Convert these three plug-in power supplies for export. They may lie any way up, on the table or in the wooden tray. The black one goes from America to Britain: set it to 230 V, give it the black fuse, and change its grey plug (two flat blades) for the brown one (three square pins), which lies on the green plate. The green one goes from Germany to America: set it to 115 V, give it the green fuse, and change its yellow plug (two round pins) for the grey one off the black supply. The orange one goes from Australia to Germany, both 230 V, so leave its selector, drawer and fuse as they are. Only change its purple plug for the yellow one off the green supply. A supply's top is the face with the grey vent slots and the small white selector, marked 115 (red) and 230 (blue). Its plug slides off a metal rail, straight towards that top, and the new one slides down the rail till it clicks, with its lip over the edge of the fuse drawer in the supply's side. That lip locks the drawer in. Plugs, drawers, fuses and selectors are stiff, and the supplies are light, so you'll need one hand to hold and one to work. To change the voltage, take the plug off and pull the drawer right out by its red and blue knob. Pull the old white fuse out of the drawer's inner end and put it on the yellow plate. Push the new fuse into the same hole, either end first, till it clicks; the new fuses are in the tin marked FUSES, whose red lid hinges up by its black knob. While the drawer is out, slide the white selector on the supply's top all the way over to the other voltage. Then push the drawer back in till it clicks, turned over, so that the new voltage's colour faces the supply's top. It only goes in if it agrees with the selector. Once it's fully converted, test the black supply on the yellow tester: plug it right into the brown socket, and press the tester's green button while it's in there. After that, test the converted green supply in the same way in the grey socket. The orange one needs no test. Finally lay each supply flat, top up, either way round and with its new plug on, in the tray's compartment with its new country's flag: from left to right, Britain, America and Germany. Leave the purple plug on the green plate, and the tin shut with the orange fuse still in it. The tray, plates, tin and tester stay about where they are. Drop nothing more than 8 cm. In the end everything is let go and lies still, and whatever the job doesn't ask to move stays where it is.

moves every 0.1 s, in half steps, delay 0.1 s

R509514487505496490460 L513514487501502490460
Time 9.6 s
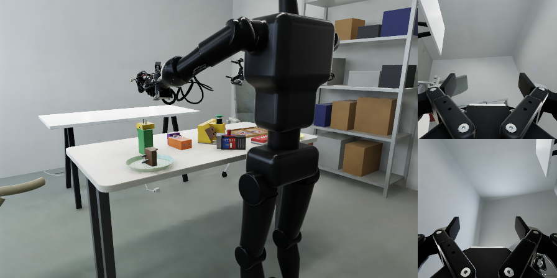C513 R527496681411473536534407516088e630497617 L438505626492482598503402482088e472501510

R518528473507492482460 L524528476499504482460
R540556449515484463469 L544558449499506464462
R553576426522476449488 L561574430500508450481
R568586423524474444500 L574592419498512446492
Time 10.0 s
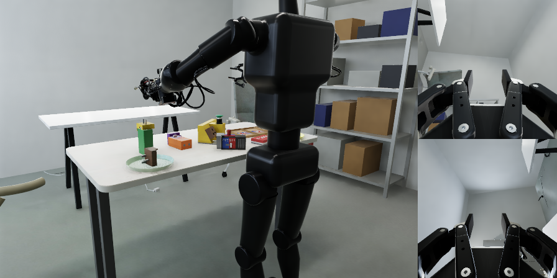C513 R531504672404489525514401510048e638493616 L445512619492483598482403482042e473505502

R568588419524474440500 L572592417498510444500
R568588417524474440500 L572592417498510444500
R568584415524472442500 L576592419498512444500
R568584415524472442500 L576592421498510444500
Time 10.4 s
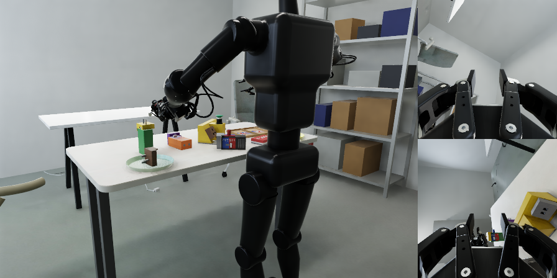C513 R545524654405529507470405490047e652481614 L461530603494486599444419485038e478513485

R566582417526472442500 L578594421496510444500
R564582414526472442500 L582592424494510443500
R564580414524472442500 L582590426492508445500
R564580414524472444500 L585588428490508447500
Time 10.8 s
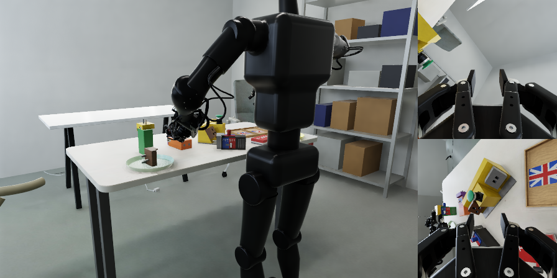C513 R559543636426568498437431465047e657472611 L476548587496491599415448492038e485518475

R562580414526472444500 L589588432488508449500
R561582410524472444500 L596584441479506452500
R555580406522470443500 L600584447471506458500
R546570417520472451500 L597568457470506466500e529500464
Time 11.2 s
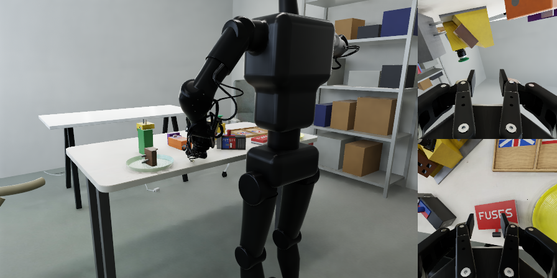C513 R574561619463593503424471442047e653471613 L495565574500504600402480501038e491519468

R537560424515474459500 L589560466468504474500e526500470
R535542456517480465500e342420547 L562536480477502482500
R536532474516482469500e354434530 L543520489487502487500
R520512495511488483500e415462510 L518510495494500494500
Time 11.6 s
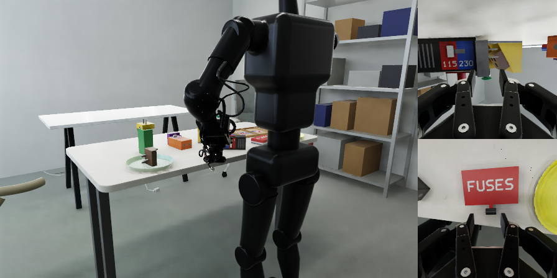C513 R581572606486599507427494432047e634467621 L510576568505522597400498506038e495519463

R500500500504494496500 L508502497
hold
hold
hold
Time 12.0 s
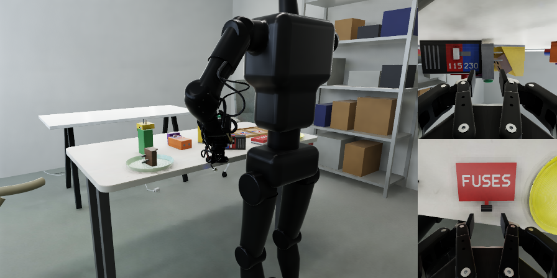C513 R582573606490599510430500429047e625463623 L512577568505524597400500506038e495519463

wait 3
R498516502
R496532502
R498542504
R498542504e454510501
R498536504e448502500
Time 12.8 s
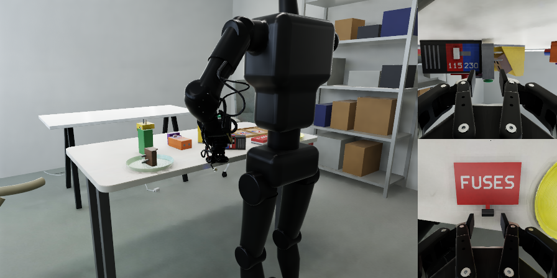C513 R581579606490599509430499429047e621466623 L512577568505524597400500506038e495519462

R498528506
R500516504
R502506502
Re492496499
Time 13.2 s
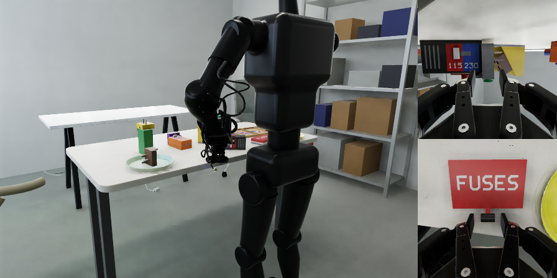C513 R581584606490599510430500429047e615467623 L512577568505524597400500506038e495519462

hold
hold
hold
hold
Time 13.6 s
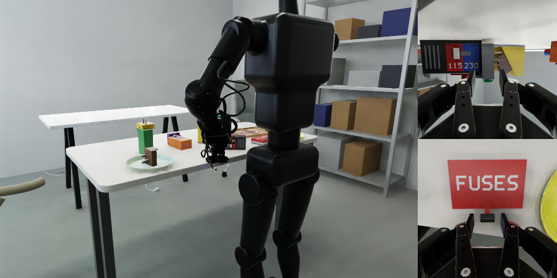C513 R581584606490599510430500429047e614467623 L512577568505524597400500506038e495519462

hold
hold
R500500500500498500460
R500500500500498500460
R500500500500500500467
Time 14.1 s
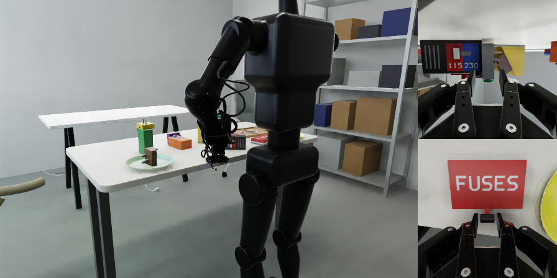C513 R581584606490599510430500428028e614467623 L512577568505524597400500506038e495519462

R500500500500500500478e468484496
R496482504498500500478e467462492
R493462508498498496478
R483450519496500496490
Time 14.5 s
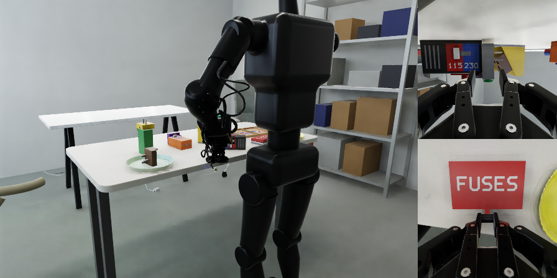C513 R581581607491599509430500428023e611462622 L512577568505524597400500506038e495519462

R474446526496500496490
R461448537496502498490e479442480
R457454543496502498490e471450480
R452464549498500496490
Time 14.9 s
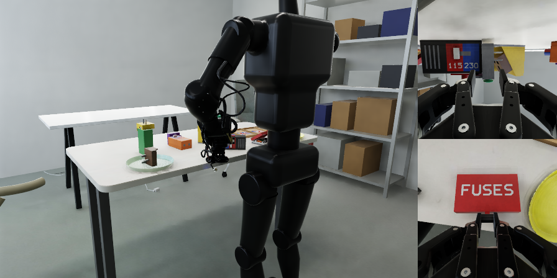C513 R576572611495600504431500428023e609453620 L512577568505524597400500506038e495519462

R450472549498502496490
R446482550498502498490
R446492552496502498490
R449508546494502496490
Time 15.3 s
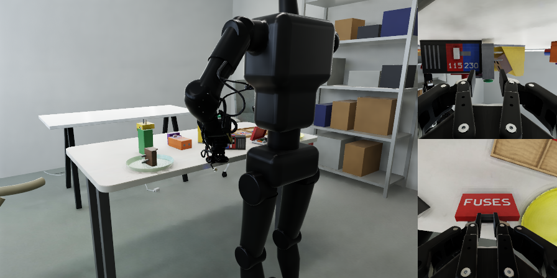C513 R567567621499600501431500428023e604451617 L512577568505524597400500506038e495519462

R449518544496500496490
R457520535496500498490
R466520526496502498490
R479512513
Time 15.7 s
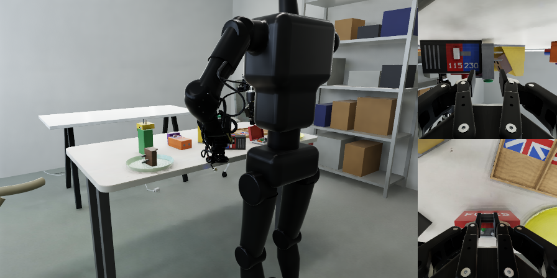C513 R559570629503600497431500428023e596457617 L512577568505524597400500506038e495519462

R490504503
R494498498
R494498498
R494500498
R494500498
R494498500
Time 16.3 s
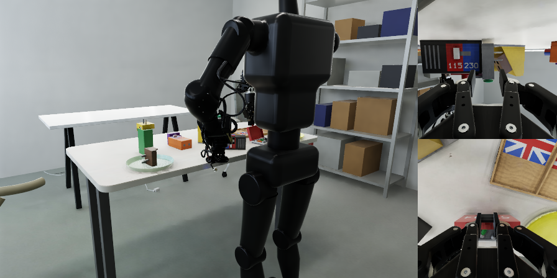C513 R557571630504600497430500428023e594460617 L512577568505524597400500506038e495519462

R496498500
hold
hold
hold
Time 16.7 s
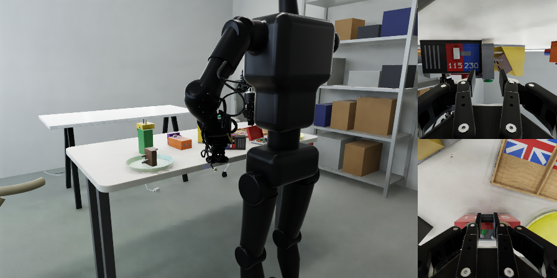C513 R557571630503600497430500428023e594460616 L512577568505524597400500506038e495519462

R498500500502500500540
R500498500502500500540
R502494500500498500539
R504490502500500500520
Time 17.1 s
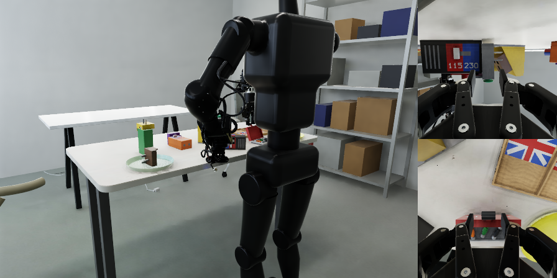C513 R557570630503600497430500428055e594459616 L512577568505524597400500506038e495519462

R498468500500498502507
R494448496502496504500
R478456476504480524500
R463474457507466541500
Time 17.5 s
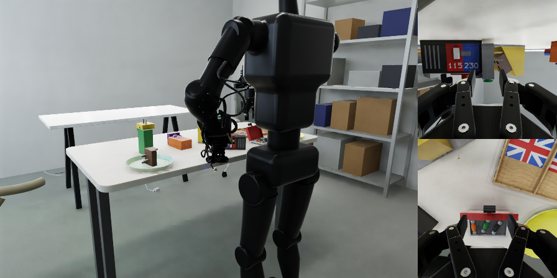C513 R555564629498600498434498425068e597454616 L512577568505524597400500506038e495519462

R461492435505460548500
R457502429506456553500
R460508419508458553500
R460508415510460553500
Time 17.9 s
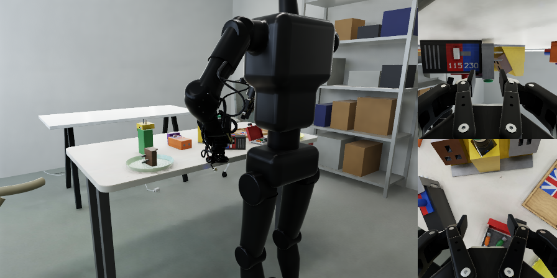C513 R545562618463593499464485408068e608453619 L512577568505524597400500506038e495519462

R461508403514466551500
R463512395516474551500
R468512385519482543500
R476512384521492538500
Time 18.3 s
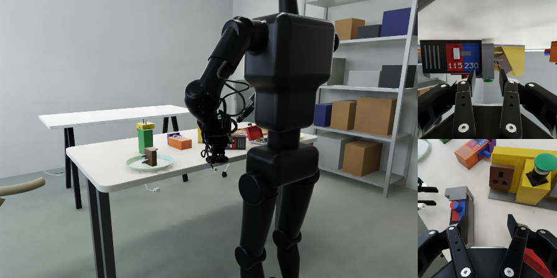C513 R534562600429571500492492401068e610465622 L512577568505524597400500506038e495519462

R483508407512496527500
R495512433503498514500e574622497
R498506474504500506500e594590505
R509506515498510502500
